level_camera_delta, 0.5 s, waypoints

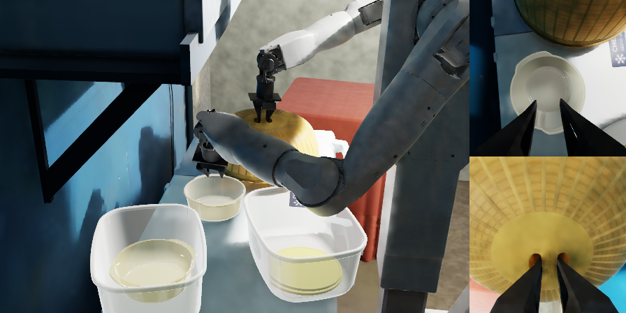R 96 741 1839, -4 100 -1, -99 -4 -10, 22. L -58 785 1536, 7 90 44, 97 4 -24, 39. Camera 916, 0 43 90, 100 0 0

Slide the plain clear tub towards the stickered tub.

R500500500500500500478 L490433312509470502501
